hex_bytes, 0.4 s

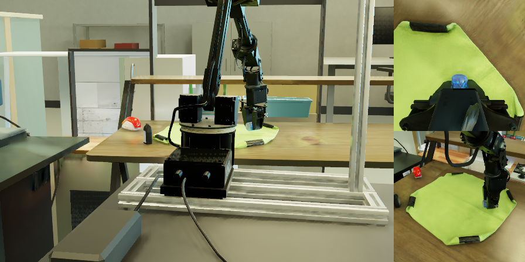R 141 222 1213, 6 100 7, 53 3 -85, 20. Camera 250, 0 19 98, 100 1 0

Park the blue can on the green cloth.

80180380E8007FD817279
